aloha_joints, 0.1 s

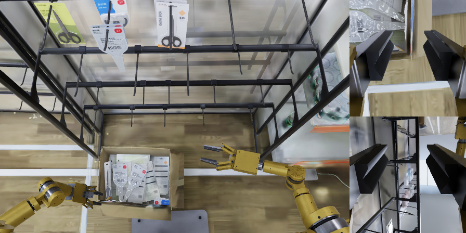R joints -113 63 101 -87 116 66 75, 369 -179 620, 30 93 -21, -95 32 3, 44. L joints 86 62 -49 -85 -42 60 53, 230 336 348, -7 -33 -94, -99 12 3, 35. Camera 68 -50 1909, 35 -1 -94, -5 -100 -1
[1.507, 1.088, -0.854, -1.481, -0.729, 1.048, 0.933, 0.38, -1.965, 1.099, 1.759, -1.513, 2.017, 1.143, 1.304, 0.48]

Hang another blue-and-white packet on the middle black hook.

[1.515, 1.106, -0.845, -1.459, -0.705, 1.020, 0.933, 0.38, -1.963, 1.098, 1.760, -1.510, 2.017, 1.143, 1.303, 0.50]
